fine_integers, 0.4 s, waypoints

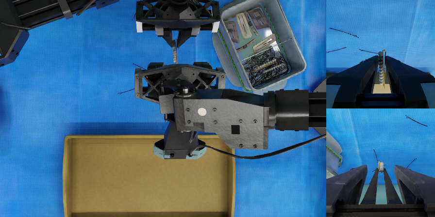R 74 -38 140, 34 1 -94, -1 100 0, 31. L 144 -38 100, -35 0 -94, 1 -100 0, 7. Camera 3 0 699, 0 -2 -100, 0 -100 2
7409,-3752,13963,-132,27926,57,3109,14355,-3759,10032,30914,89,-5518,735

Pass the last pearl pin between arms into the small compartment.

8871,-3238,13871,-182,27925,83,3226,14362,-3777,10207,30890,97,-5493,0
